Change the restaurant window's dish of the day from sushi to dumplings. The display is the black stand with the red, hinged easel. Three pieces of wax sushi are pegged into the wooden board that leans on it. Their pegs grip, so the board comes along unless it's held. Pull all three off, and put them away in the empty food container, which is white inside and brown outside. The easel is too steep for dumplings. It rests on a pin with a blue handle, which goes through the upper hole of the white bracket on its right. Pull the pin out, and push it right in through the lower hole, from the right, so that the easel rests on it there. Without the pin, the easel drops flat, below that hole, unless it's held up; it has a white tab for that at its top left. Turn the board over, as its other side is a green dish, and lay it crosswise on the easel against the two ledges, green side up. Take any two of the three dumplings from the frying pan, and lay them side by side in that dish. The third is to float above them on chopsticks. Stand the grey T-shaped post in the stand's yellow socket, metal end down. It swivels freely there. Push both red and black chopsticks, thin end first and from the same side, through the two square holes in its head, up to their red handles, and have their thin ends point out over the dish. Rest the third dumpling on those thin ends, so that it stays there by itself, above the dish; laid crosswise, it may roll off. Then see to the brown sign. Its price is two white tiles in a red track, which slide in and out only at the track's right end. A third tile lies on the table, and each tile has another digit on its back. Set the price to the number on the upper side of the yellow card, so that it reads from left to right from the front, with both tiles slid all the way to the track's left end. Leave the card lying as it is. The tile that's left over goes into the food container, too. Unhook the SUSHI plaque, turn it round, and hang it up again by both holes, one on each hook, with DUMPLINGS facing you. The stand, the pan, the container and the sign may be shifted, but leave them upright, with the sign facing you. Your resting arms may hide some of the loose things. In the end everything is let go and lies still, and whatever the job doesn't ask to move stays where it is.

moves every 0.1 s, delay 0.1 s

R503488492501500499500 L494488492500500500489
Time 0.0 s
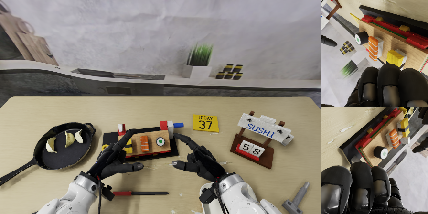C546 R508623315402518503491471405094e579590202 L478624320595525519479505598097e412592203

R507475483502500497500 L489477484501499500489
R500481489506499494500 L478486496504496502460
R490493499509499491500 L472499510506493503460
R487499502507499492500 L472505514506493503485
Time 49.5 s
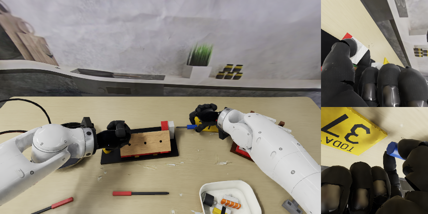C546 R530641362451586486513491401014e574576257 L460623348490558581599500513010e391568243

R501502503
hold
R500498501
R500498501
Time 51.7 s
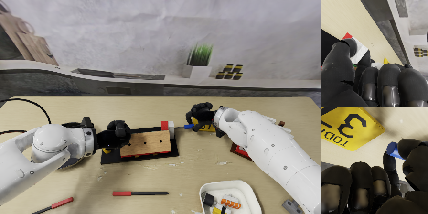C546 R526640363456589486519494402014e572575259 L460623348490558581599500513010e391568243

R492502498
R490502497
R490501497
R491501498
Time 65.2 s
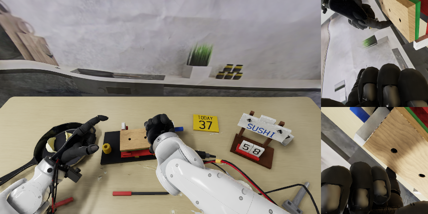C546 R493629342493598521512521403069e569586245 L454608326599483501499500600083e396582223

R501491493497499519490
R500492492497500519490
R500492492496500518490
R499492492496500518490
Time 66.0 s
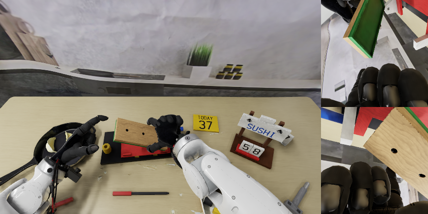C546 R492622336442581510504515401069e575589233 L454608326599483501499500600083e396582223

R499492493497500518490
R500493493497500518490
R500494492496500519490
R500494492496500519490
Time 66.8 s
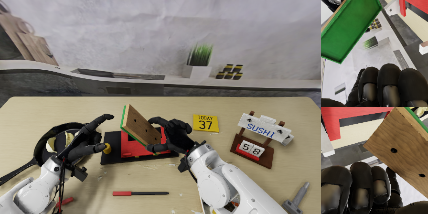C546 R490615331409542503500506400069e573592224 L463606327599483501499500600083e398583223

R500498496498500509490 L520497499
R500499497498500507490 L518497499
R500499498499500506490 L515497499
R500499498499500505490 L512498499
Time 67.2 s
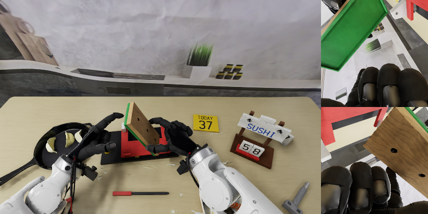C546 R490613330406534502500505400069e572593223 L468605327599483501499500600083e400584223

R500500498499500504490 L510498499
R500500499499500503490 L507499499
R500498497498500507490 L504500499e504503498
R499496496498500511490 L502501499e504503498
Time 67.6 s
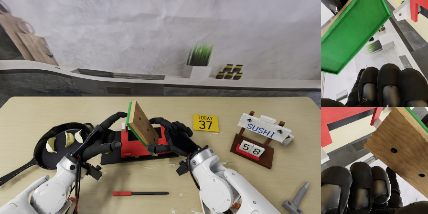C546 R490612329404527501500503400069e571593222 L471604326599483501499500600083e401585223

R499497495497500511490
R500499496498500508490
R501501498499501503490
hold
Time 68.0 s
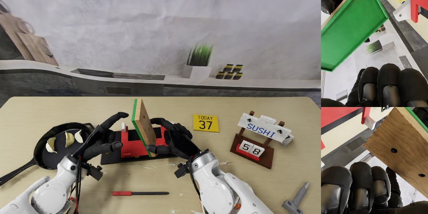C546 R490612327401517500500501400069e570594221 L471605326598483501499500600083e401586222

hold
hold
hold
L511496501
L519493502499502501500
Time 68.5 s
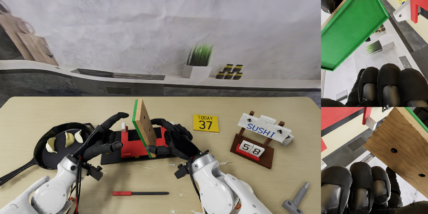C546 R490612327401517501499501400069e570594220 L472605327599484501499500600083e402586222

L517492501
L514493502
L514495501
L513495500
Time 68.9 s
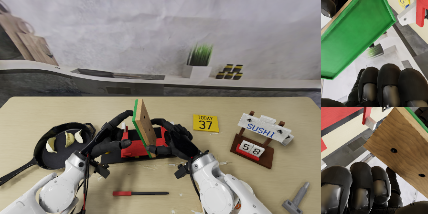C546 R490612327401516501499501400069e570594220 L479603327599484500501501600083e403587223

L509496500
L507497500
L508497501
L508497501
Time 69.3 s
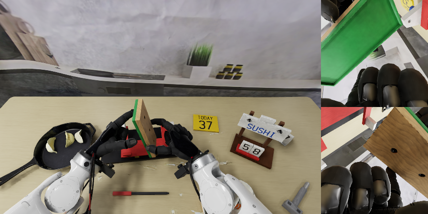C546 R490612327401516501499501400069e570594220 L482602327599484500501501600083e405587223

L508497500
L508497500
L506498500501501500460
L502498500501501500460
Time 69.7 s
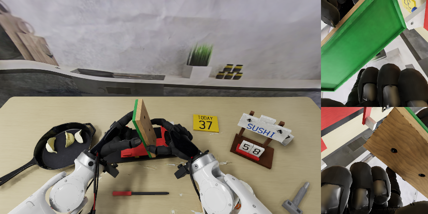C546 R490612327401516501499500400068e570594220 L484601327599484499501501600070e406588224

L501500499500500501460
L501500499500500500460
L501500499500501500460
hold
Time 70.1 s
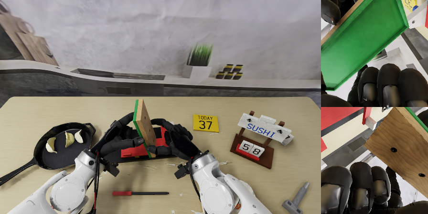C546 R490612327401516501499500400068e570594220 L484601327599484499501500600070e406588224

hold
hold
hold
R499500500500499500523
R499500500500499500523
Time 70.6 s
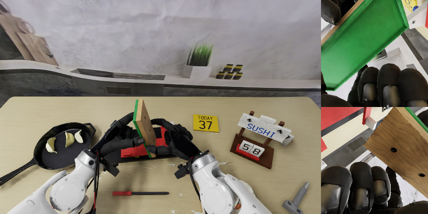C546 R490612327401516501499501400069e570594220 L484601327599484499501500600070e406588224

R500500500500500500518
L499499502
L499499502
L499499501
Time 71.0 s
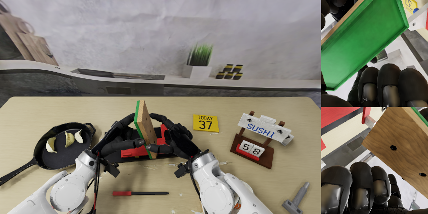C546 R490611328401516501499501400088e571594220 L485601327599484498502501600070e406588224

L499499501
R514499499
R529496499
R525497501
R524498501500500494494 L498503503500498507490
R530499500500499490494 L498507505501497514490
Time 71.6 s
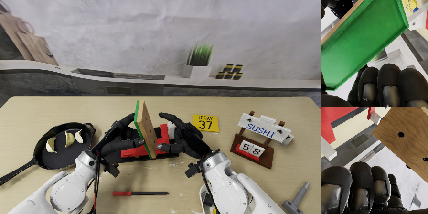C546 R499610327402519500500500400086e576592219 L485602327599489500501501600070e405587224

R526498502501500492500 L498503503501498510490
R521499501500500490495 L498503503501498510490
R524502500500500485494 L499507504501498515490
R529500502501500482491 L499507504501498517490
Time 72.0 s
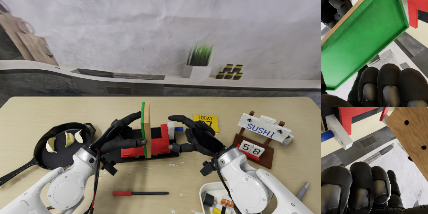C546 R510611328407536500500501400078e585588218 L484606329600509503497500600070e402585224

R527500501500500482494 L499506504501498517490
R527500501500500483492 L500506504501498517490
R527500501500499483493 L500506504502498517490
R527500502500499482491 L500506504502498517490
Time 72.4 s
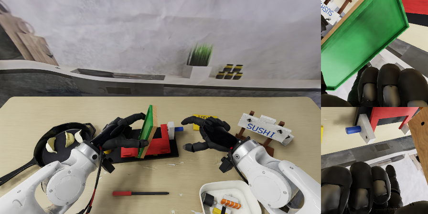C546 R521612328419559500500500400064e594582218 L483610331594534508493497600070e399583226

R527498503501500482494 L500506504501498517490
R527498502501500483492 L500506504501498517490
R527499502500500483494 L500506504501498517490
R527500503500500482491 L501506504501498517490
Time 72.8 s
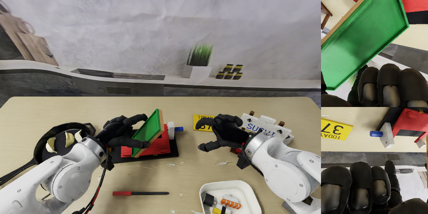C546 R533613329437578500500500400051e601575219 L482614333581558512490494599070e397581229

R527499502501499482493 L501506505501498517490
R526500501500499482491 L501506505501498517490
R526501501500500482494 L502506505501498516490
R525501502500500483491 L503506504501498516490
